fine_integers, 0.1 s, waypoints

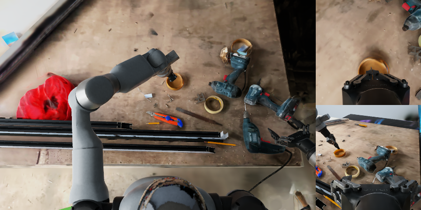R 303 -472 267, 77 30 -56, 36 -93 0, 102. L 619 -89 55, 20 -36 -91, -87 -49 1, 4. Camera 54 29 1257, 33 -2 -94, -4 -100 1
30278,-47164,26696,-25920,-4784,-13720,10180,61924,-8879,5496,24902,-14468,5231,390

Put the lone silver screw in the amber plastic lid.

30277,-47164,26696,-25920,-4784,-13720,10180,61932,-8680,1496,24905,-14459,5258,0
